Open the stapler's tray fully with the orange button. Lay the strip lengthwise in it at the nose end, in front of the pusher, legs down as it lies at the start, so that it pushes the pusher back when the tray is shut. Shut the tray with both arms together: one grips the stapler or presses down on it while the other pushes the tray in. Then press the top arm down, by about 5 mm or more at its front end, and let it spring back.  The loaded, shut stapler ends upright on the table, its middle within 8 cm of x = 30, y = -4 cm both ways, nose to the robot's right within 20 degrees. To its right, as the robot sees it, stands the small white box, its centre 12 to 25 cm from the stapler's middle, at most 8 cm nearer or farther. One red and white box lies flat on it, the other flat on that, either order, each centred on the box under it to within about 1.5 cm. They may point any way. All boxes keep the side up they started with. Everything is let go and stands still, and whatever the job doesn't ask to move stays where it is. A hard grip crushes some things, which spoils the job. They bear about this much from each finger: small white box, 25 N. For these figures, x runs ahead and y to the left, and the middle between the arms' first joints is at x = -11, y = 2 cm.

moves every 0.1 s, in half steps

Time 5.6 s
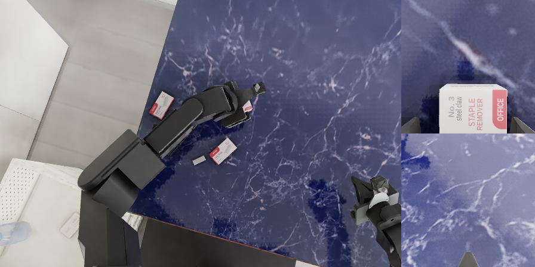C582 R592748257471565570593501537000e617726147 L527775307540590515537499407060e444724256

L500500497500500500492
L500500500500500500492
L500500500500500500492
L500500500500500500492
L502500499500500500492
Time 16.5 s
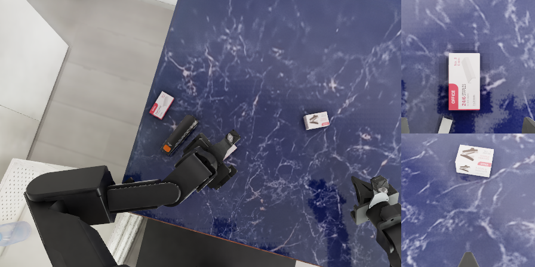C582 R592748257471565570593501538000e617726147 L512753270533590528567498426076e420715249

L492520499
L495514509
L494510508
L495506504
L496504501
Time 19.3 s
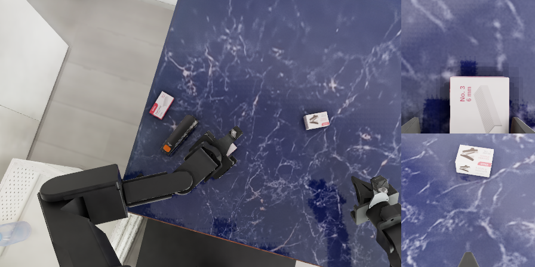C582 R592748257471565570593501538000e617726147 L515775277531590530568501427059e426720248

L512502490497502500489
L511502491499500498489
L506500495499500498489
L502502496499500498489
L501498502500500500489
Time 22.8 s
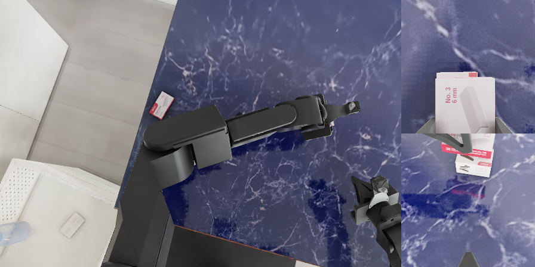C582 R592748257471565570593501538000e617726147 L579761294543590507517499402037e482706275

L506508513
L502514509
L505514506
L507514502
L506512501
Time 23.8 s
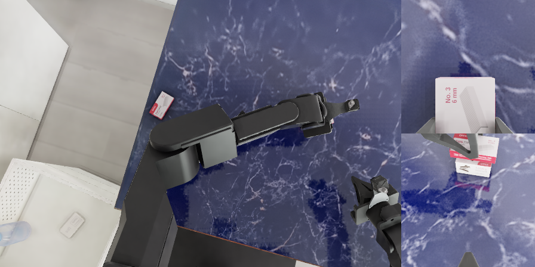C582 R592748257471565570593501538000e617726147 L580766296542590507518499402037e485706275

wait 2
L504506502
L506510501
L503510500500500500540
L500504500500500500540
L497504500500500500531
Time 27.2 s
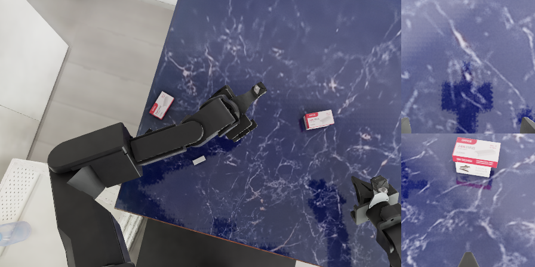C582 R592748257471565570593501538000e617726147 L525750298535591524558500419074e433709265

L420486501502484499500
L440494503500490500500e452476486
L450488500500490500500e459476488
L443486498500488500500
L425484500502484499500
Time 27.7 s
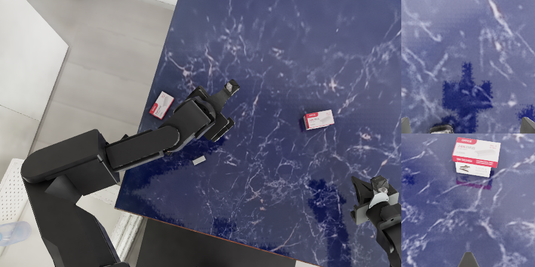C582 R592748257471565570593501538000e617726147 L508749299531590529568500427074e420705259

L442490502500488500500
L451492497500490500500
L446486498500488497500
L419488500499484498500
L440492503500488500500
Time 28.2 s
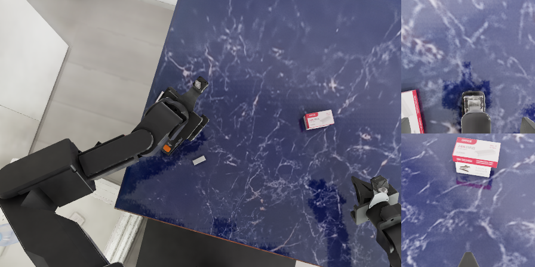C582 R592748257471565570593501538000e617726147 L492748299527591532576500435074e409700252

L450488502502488499500
L448486499500488497500
L419490497500484500500
L440490503501488502500
L452498501501488502495
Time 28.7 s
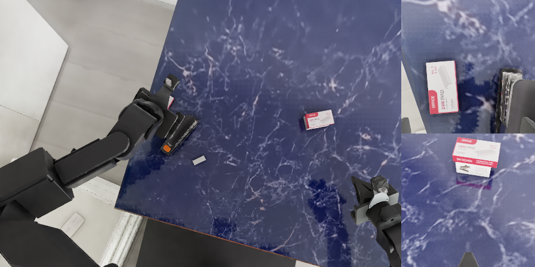C582 R592748257471565570593501538000e617726147 L479747300523591535582501443074e401694246

L456502503500488497495
L442508502497488500500
L445502506500488503500
L473510512501492502500e494502487
L489520509
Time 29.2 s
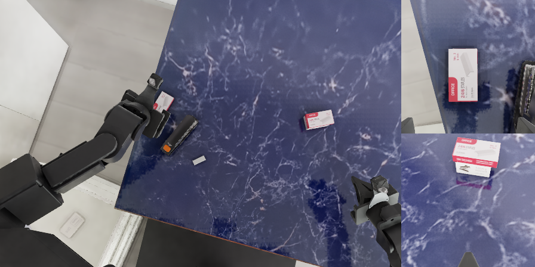C582 R592748257471565570593501538000e617726147 L471749300522590537586500450069e397692241

L495526509
L502520509
L501516507
L500512503
L503512503
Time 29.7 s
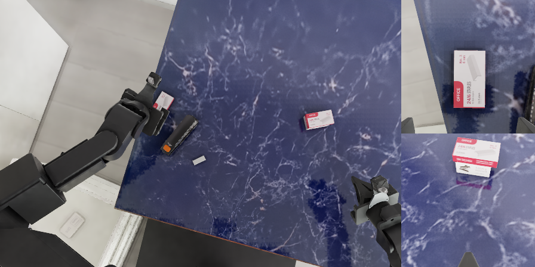C582 R592748257471565570593501538000e617726147 L470752302521590538587500451069e398694241

L505516503
L505518503
L504514502
L501508502
L503504500
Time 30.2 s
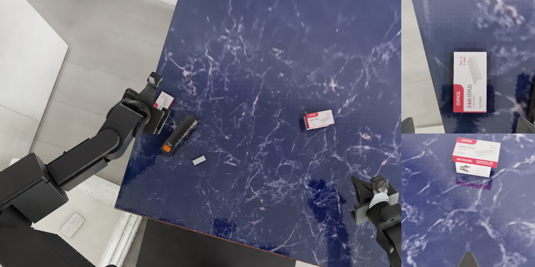C582 R592748257471565570593501538000e617726147 L470755303521590537587500451069e398695241

L504502499
L504502499
L504502499
hold
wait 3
L503518503
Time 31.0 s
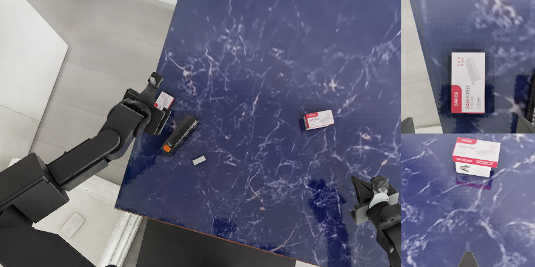C582 R592748257471565570593501538000e617726147 L471755303522590538587500450069e399696242

L505536506
L508558506497500500494
L508562506497500500494
L502542506498500501494
L498534507
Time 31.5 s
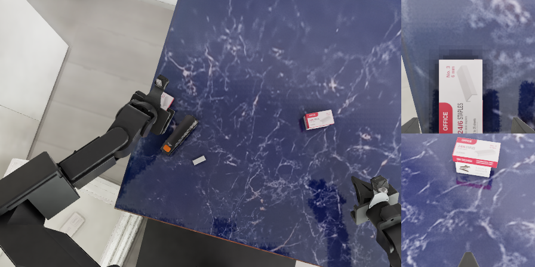C582 R592748257471565570593501538000e617726147 L473766304523590537586499450062e403701243

L498530510
L502532509
L504522505
L499516506
L498514507
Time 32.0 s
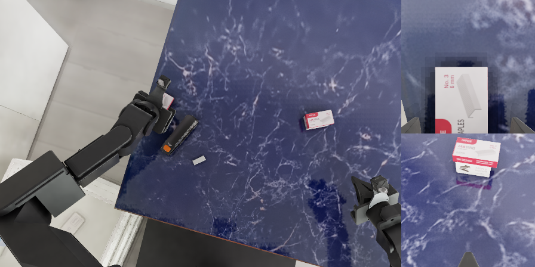C582 R592748257471565570593501538000e617726147 L474772306522590537586499450060e405704243

L499514506
L504514505
L501508504
L499508506
L501508507
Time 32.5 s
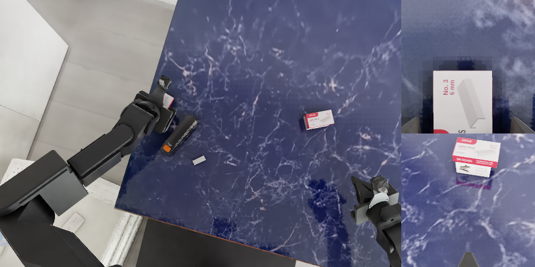C582 R592748257471565570593501538000e617726147 L474775306522590537586499450060e406705244

L502506506
L501500504
L499496506
L499496506
L499496506
L499494506
L498496504
L500498503
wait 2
L498498501500498500494
L498500501500498500494
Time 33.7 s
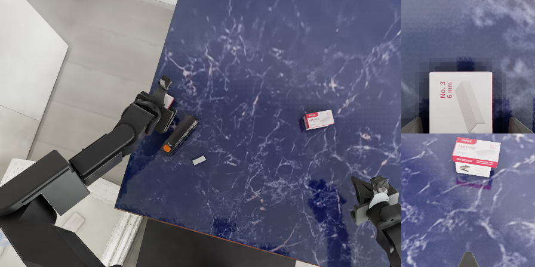C582 R592748257471565570593501538000e617726147 L474776306522590537587499450056e407706244

L500498500500500500489
L500498500500500500489
L500498500500500500489
L500500500500500500489
L500498500500500500489
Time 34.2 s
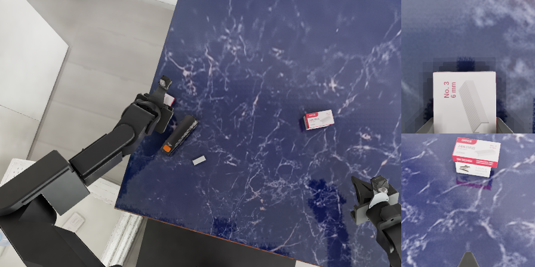C582 R592748257471565570593501538000e617726147 L474776306522590537587499450037e407706244

L500498500500500500489
L500500500500500500494
L500500500500500500494
L500468500500500500494
L500434500500500500505
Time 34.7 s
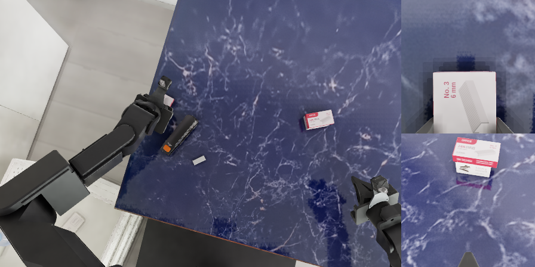C582 R592748257471565570593501538000e617726147 L474775305520591535587500450037e407705244

L510398502
L516372513506500498500
L546394509506510495500
L568430501505516493500
L569456495502516496500
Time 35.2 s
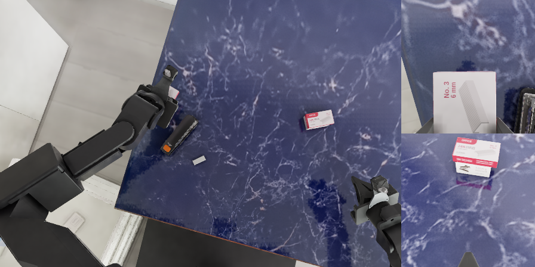C582 R592748257471565570593501538000e617726147 L480754306522591535585500447037e406700248

L585474489500520497500
L587480493502522499500e546530530
L590486493500522497500e550530529
L560492494501514494500
L552490503503512497500
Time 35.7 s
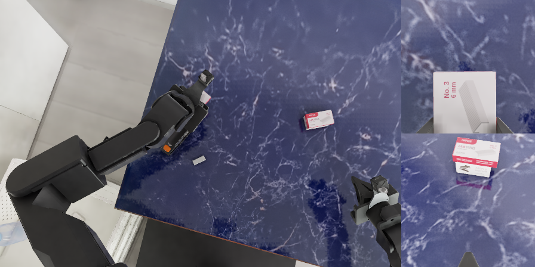C582 R592748257471565570593501538000e617726147 L498751303529590531575499434037e415705254

L555496501501514502500
L580498496500518500500
L560496497500512497500
L551500499500510500500
L555502501501512502500
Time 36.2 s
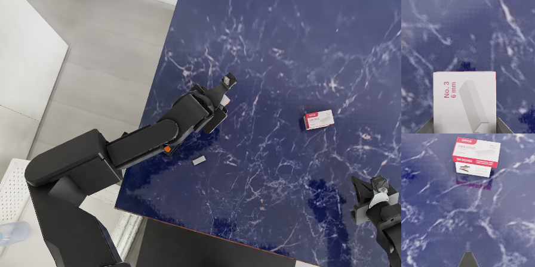C582 R592748257471565570593501538000e617726147 L509751302532591528568499427037e422707258

L581498498502518499500
L560496497500512497500
L550500500500510500500
L555502501500514503500
L581498498500518500500
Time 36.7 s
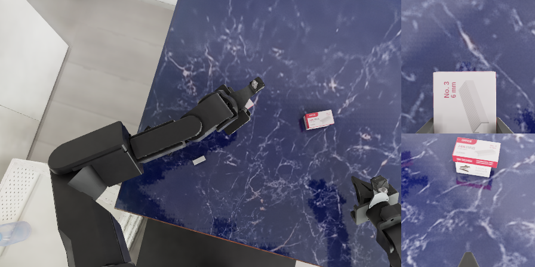C582 R592748257471565570593501538000e617726147 L527751301536590523557499418037e434709265

L561494499502512499500
L550500500501510502500
L554504502500512503500
L580500499500516500500e567488533
L560494497502512499500e549486527
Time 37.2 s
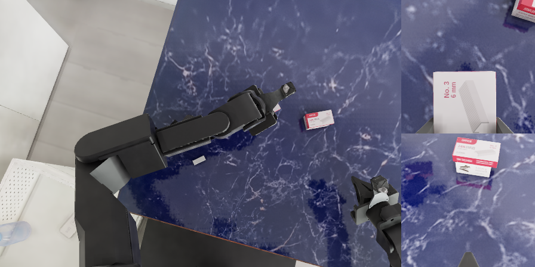C582 R592748257471565570593501538000e617726147 L542751299538590520547499412037e447709270

L550498498500512500500
L556504498498514501500
L579500495498516501500
L561494496499510498500
L552496501500510500500
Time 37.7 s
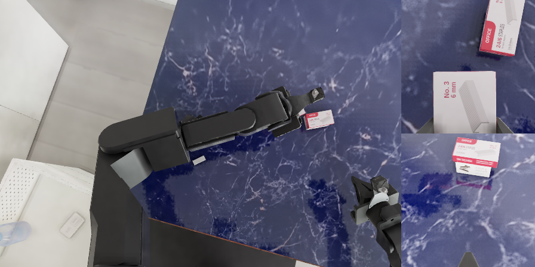C582 R592748257471565570593501538000e617726147 L555750297541590516537500407037e459708274

L554506502498514501500
L578502497498516501500
L559494496500510500500
L553502498500512500500
L552514501498518501500
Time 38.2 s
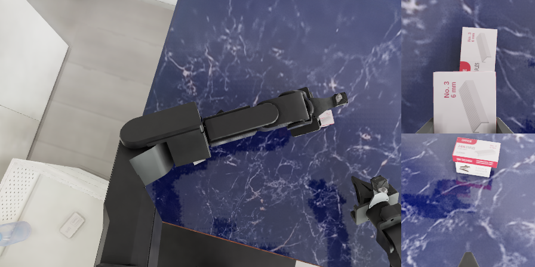C582 R592748257471565570593501538000e617726147 L569752296542590510524500403037e471705277

L564514502498518501500
L558516498500510500500
L534528503
L515536503
L508526501
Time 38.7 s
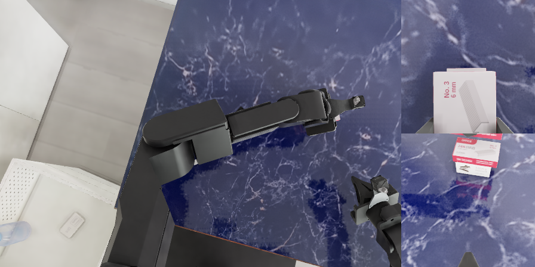C582 R592748257471565570593501538000e617726147 L579756296543590507518500402037e482703277

L507522499
L506520498
L503522497
L502522496
L502522493
